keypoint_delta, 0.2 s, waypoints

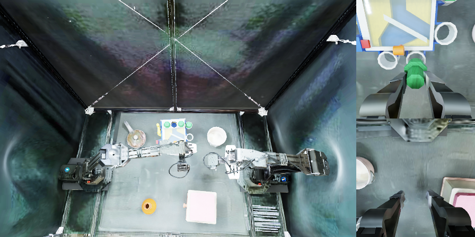R 244 1006 196, 1 100 0, -2 0 -100, 33. L 6 1071 311, -2 97 26, 100 1 6, 23. Camera 1241, -1 91 41, 100 1 0

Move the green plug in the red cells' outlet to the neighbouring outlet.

R500500500501500505500500496 L500504501480501499527501501
